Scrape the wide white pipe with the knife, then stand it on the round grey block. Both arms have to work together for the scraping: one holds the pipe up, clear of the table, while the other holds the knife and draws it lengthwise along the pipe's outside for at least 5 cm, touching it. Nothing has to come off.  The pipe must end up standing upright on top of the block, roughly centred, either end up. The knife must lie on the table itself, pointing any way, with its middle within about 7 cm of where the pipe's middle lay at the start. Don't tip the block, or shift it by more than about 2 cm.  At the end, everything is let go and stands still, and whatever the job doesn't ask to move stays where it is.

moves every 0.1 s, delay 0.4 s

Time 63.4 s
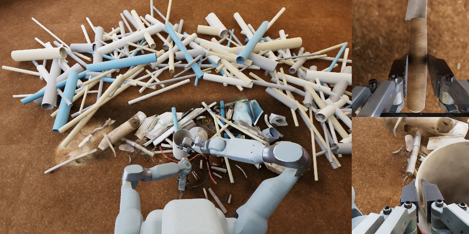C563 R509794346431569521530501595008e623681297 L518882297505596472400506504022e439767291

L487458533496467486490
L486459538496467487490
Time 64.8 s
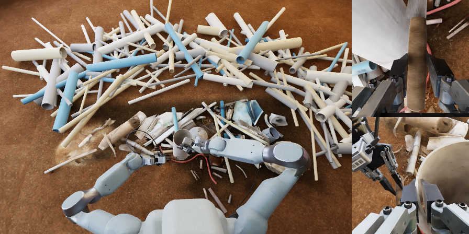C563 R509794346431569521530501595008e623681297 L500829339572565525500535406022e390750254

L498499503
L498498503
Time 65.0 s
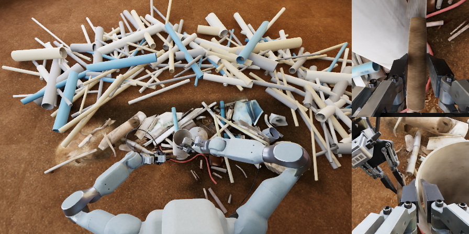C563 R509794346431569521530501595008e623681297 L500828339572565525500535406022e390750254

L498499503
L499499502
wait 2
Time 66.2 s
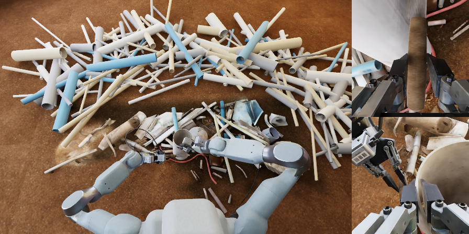C563 R509794346431569521530501595008e623681297 L500828342572565526501536407022e391751255

L500531501
L499533501
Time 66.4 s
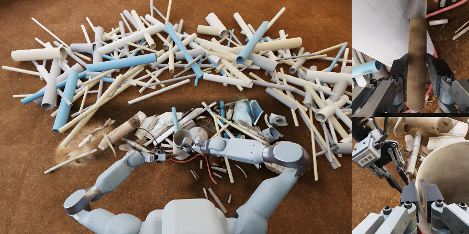C563 R509794346431569522530501595008e623681297 L501831343572565526501536407022e392752256

L500532501
L499533501
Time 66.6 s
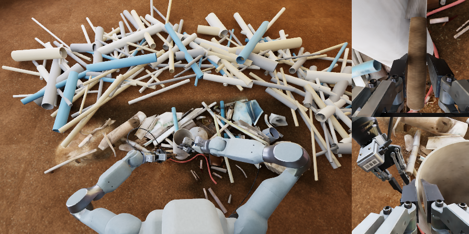C563 R509794347431569522531501595008e623681297 L501835344572565526500536407022e394755257

L499532501
L499531501
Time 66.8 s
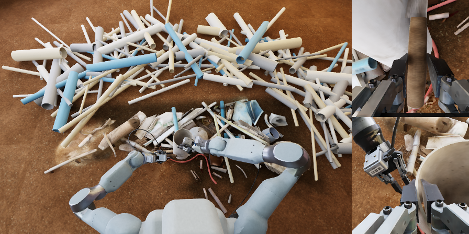C563 R509794346431569522531501595008e623681297 L502841344572565525500536407022e396757258

L499530501
L499522501
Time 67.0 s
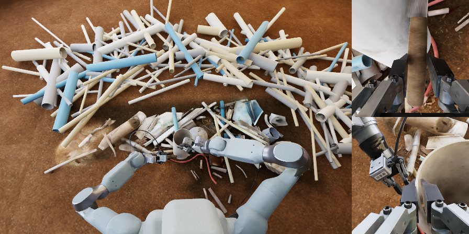C563 R509794346431569522531501595008e623681297 L502847345572565525500536407022e398760259

L498515500
L499508500
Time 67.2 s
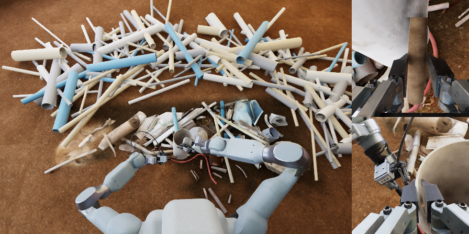C563 R509794346431569522531501595008e623681297 L502853345572565525500536407022e400762260

L500504499
L501502499
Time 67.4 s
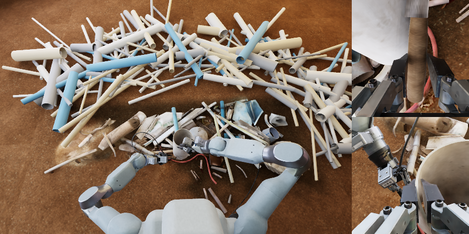C563 R509794346431569522530501595008e623681297 L502857345572565525501536407022e402764260

L501502499
L501502499
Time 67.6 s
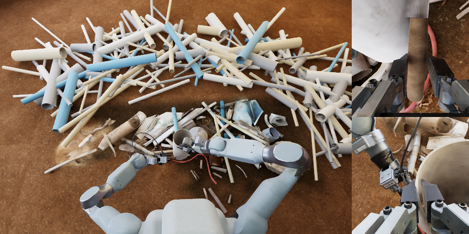C563 R509794346431569522530501595008e623681297 L501859346572565525501536407022e403764261

hold
hold
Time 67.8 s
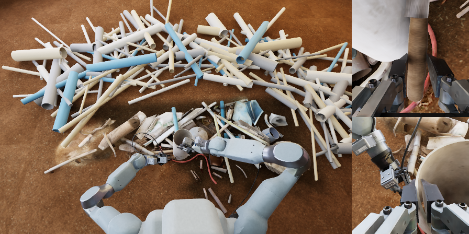C563 R509794346431569521530501595008e623681297 L502859346572565525501536407022e403764261

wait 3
R501498502 L500502496500500501490
R503495504 L500504493500500502490
R507488509 L499509484500501504490
R511482515500502499493 L499513477499502505490
R517479523501503499493 L500516471498503507490
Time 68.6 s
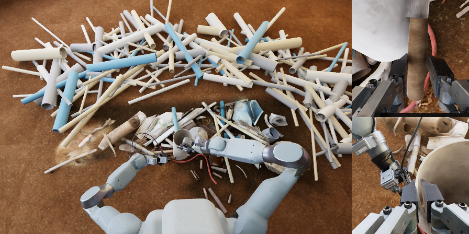C563 R509794346431569521530501595008e623681297 L502860345571565526501536407022e403765261

R519478526 L500516470499503508490
R526484532501504500493 L500515467499504512490
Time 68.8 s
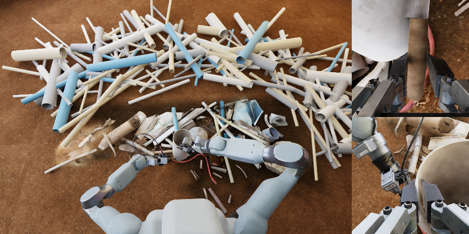C563 R509792346430569520529502596008e624680296 L501861343569567526500536407022e402764260

R532489536501505499493e512505490 L500517464497506515490
R539495541501506499493e513510492 L503514462497507518490
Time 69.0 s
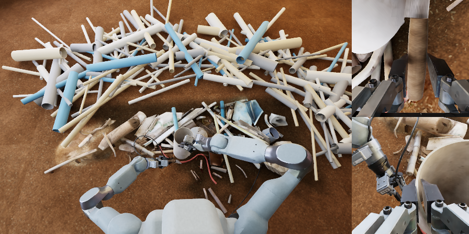C563 R511788349431569520530502595008e625678294 L501865338566571524496535406022e402764259

R540497544501506500493 L502513464498507521490
R541504543501506499493 L505511462497509521490
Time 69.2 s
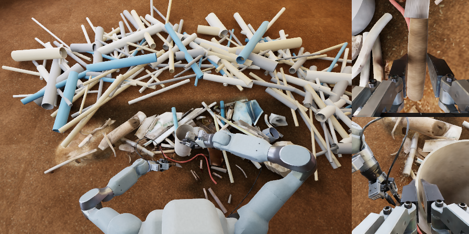C563 R514784354430569521531502595008e627678292 L500869332559577522491533406022e401764258

R541509542501505499493 L504512462497509522490
R537519535500504499493 L503513463497508523490e528514519
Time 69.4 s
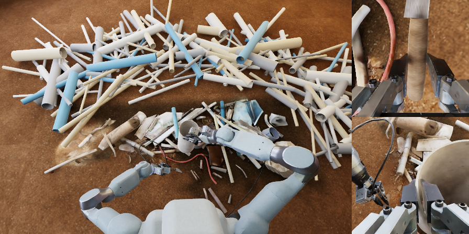C563 R521782361432569523534502594008e629679291 L499873324549586517483529406022e402764259

R533526531500503499493e500521510 L503514461496508522490e534516520
R525529523e500522510 L503514466497507519490
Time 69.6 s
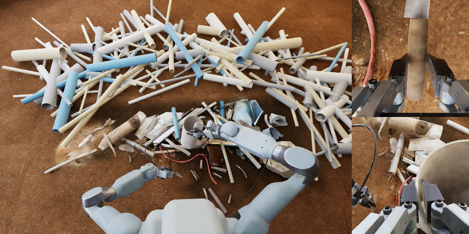C563 R528782369432569526537501593008e629680291 L499877316535593512474522406022e405765263

R520526519 L499515473498506517490
R512520512 L499516479497503511490
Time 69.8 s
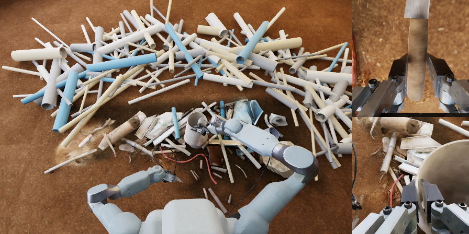C563 R534785376433569527539501592008e629683292 L499880309518598508465514407022e410768267

R507517507 L501516482497500506490
R504514504 L496514497500500504490e511513486
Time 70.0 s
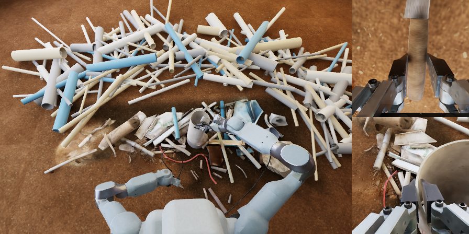C563 R539791380433569527539502592008e629687294 L500882303505600506458507409022e417773269

R504513504 L498514496
R504509503 L497510498
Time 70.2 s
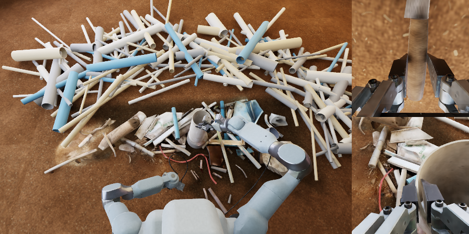C563 R541795383433569527539502592008e628689296 L500885297496600503455501411022e423778267

R504506503 L498506500
R504503503 L500503500e503507488
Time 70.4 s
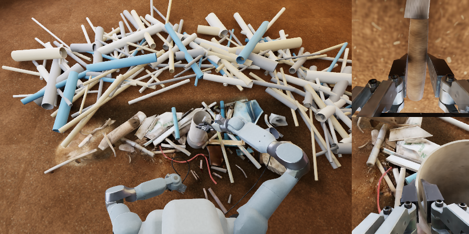C563 R541797383433569527539502592008e628691297 L500888297493600504454500411022e426780264

R504502503 Le502506489
R503502503 L499500497
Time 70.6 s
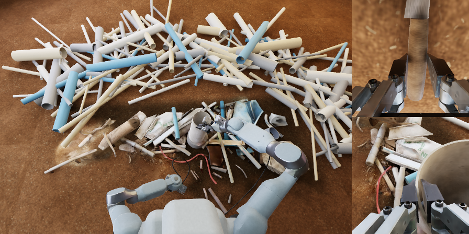C563 R541799383433569527539502592008e627692297 L499890297493600503455500411022e427782263

R503502503
R504502503
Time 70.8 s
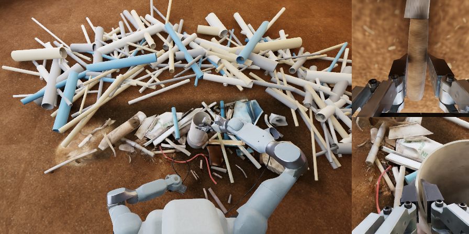C563 R541800383433569527539502592008e627692298 L499891297493600504454500411022e427783261

R504502503
R503502502
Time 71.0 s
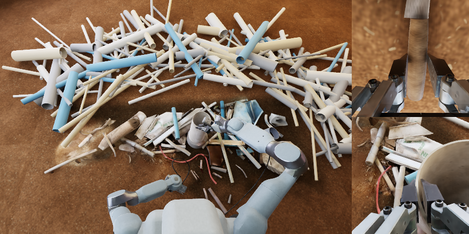C563 R541800383433569527539502592008e627692298 L500891297493600503455500411022e428784260

R503502501
R502502500
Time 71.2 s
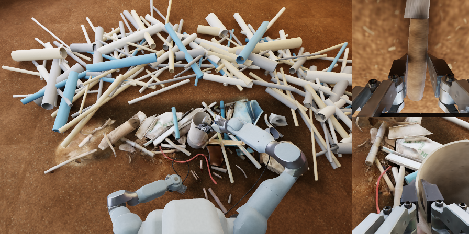C563 R541799383433569527539502592008e627692298 L499891297493600503455500411022e428783260

R502502500
R502502500
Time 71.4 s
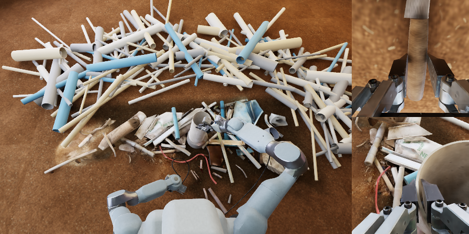C563 R541799384433569528539501592008e627692298 L499891297493600503455499411022e427783260

R502502500
R502502500
R502502500
R502502500
R502502500
R502502500
R502502500500500500530 L500500500500500500527
R502502499500500500530 L500500500500500500527
R500501497499500500524 L500500500500500500523
R497498498500500500507 L500501500500500500507
R497497498
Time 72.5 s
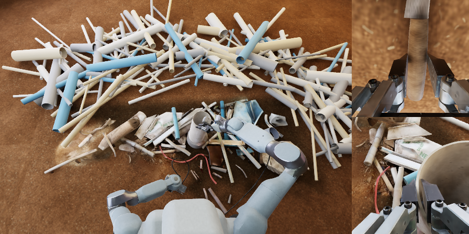C563 R542800385434569529540501592012e627692298 L499891296493600503455499411024e427783260

R498498498
hold
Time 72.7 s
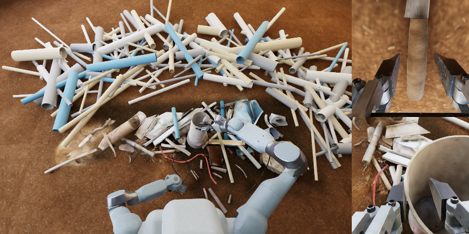C563 R542801384434570528540501592035e627692298 L499891296493600503455499411047e427783260

hold
R501496499 L501496500
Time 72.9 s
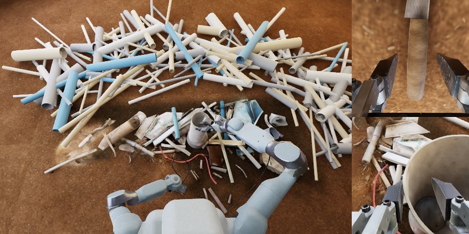C563 R542800384434570529540501592036e627692298 L499891296493600503455499411048e427783260

R503493498 L501492500
R509485496 L501481501
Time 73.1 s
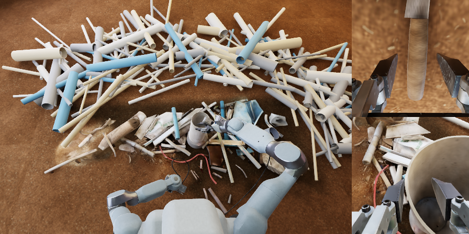C563 R542800384434569529540501592036e627692297 L499891297493600503455499411048e427783260

R513478494 L501473501e494500494
R516469493500500500514 L504464501501501499510e494499494
R518465491500500500514 L506459497500500499510
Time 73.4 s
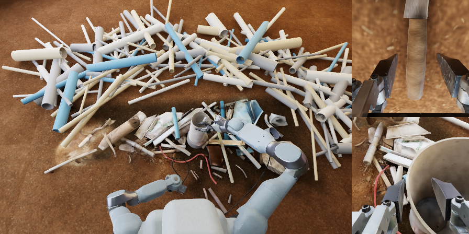C563 R542798384434569529540501592036e628691296 L499890296493600502455499411048e427783260

R519464492501500500533e519494472 L504457500500500499523
R518465492501500500526e518497472 L505458502501500499518
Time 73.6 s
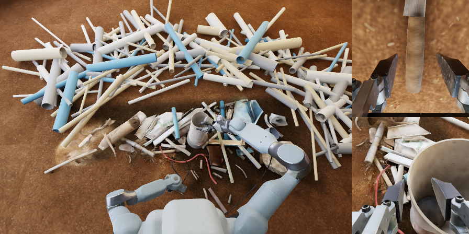C563 R545794382434569528540501592036e630689294 L499885297492600503455499411048e426783260

R511472495500500501520 L503469502501500500514e496498500
R506481497500500501508 L505480499500500499505
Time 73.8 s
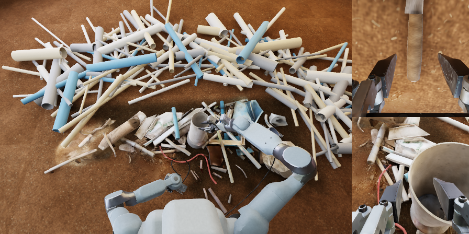C563 R549787381434569528540501592047e634687289 L499877295492600502455498411056e424782260

R503492499 L501491500
R501498500 L500496501
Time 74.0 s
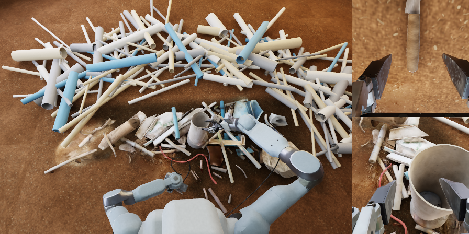C563 R553781379434570528540501592069e637686284 L499869296492600502455498411071e423781261

hold
hold
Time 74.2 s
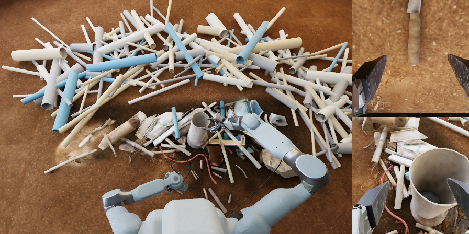C563 R554777378433569528540501592075e639685281 L500865296494600502454499411075e422780261

hold
hold
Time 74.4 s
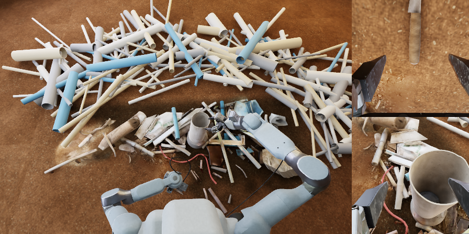C563 R555776378433569528540501592076e639685281 L501864296494600502454499411075e422780261

hold
hold
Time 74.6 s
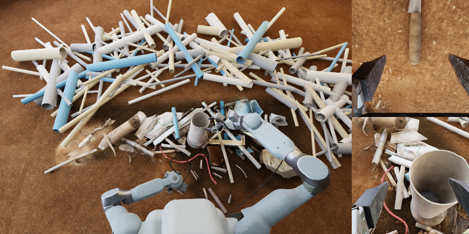C563 R555776378433569528540501592076e639685281 L501864296494600502454499411075e422780261

hold
hold
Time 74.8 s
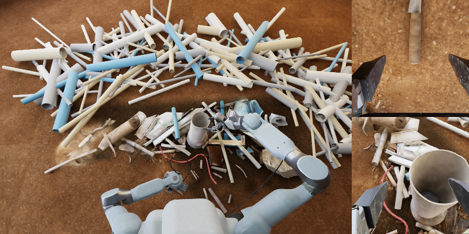C563 R555776378433569528540501592076e639685281 L501864296494600502454499411075e422780262

hold
hold
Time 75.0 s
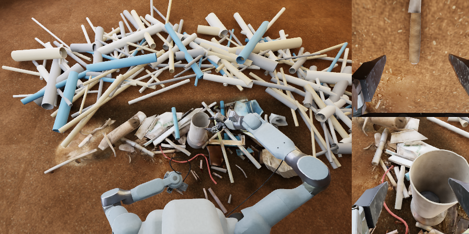C563 R555776378433569528540501592076e639685281 L501864296494600502454499411075e422780262

hold
hold
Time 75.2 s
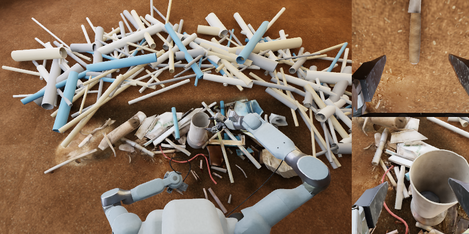C563 R555776378433569528540501592076e639685281 L501864296494600502454499411075e422780262

hold
hold
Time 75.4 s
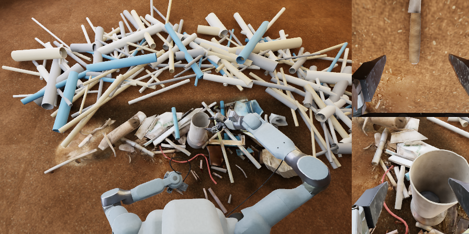C563 R555776378433569528540501592076e639685281 L501864296494600502454499411075e422780262

hold
hold
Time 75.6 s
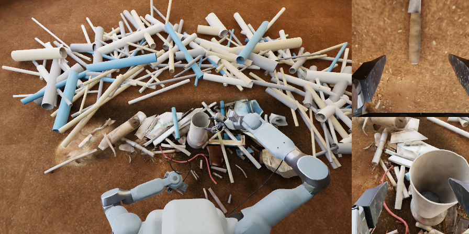C563 R555776378433569528540501592076e639685281 L501864296494600502454499411075e422780262

done
